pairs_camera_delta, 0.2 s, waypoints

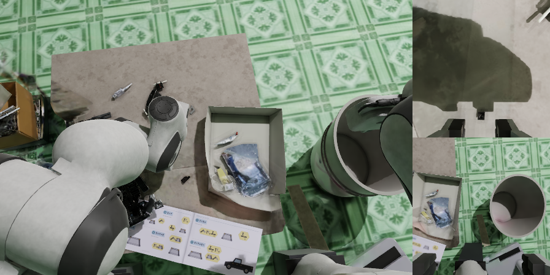R 342 -24 582, 2 28 96, 100 -9 1, 78. L -98 16 994, 0 29 96, 23 -93 29, 27. Camera 989, 0 -29 -96

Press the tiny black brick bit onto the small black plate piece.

R: position x=+0 y=+0 z=+0 | L: position x=+1 y=+2 z=+8 rotation rx=+0.1 ry=+0.2 rz=-0.1 grip=+1
